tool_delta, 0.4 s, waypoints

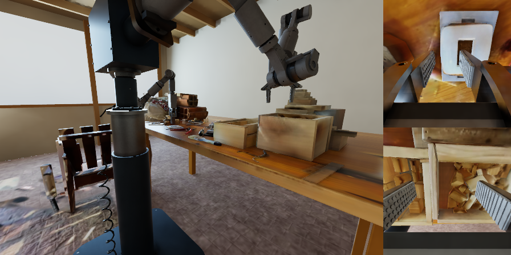R 382 14 667, 2 100 -3, 66 -3 -75, 81. L -136 162 1075, -1 100 0, 33 0 -95, 37. Camera 200, 0 18 98, 100 0 0

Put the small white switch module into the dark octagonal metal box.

R499499502500500500500 L570470449502507511511
